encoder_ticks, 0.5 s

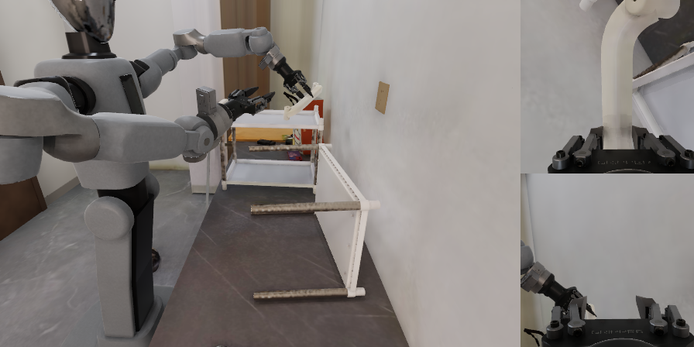R joints -150 -31 99 126 90 29 7, 475 23 516, 56 79 24, 83 -54 -15, 58. L joints 104 24 -71 -92 -1 -5 50, 643 398 434, 69 -7 -72, -60 50 -62, 32. Camera 514 -856 646, -5 91 -41, 100 6 0
336,1699,3173,3480,3068,2373,2124,58,3230,2320,1238,1005,2042,1989,2622,32

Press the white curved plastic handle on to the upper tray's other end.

336,1699,3173,3480,3068,2373,2124,58,3348,2373,1199,1209,1909,2117,2516,0
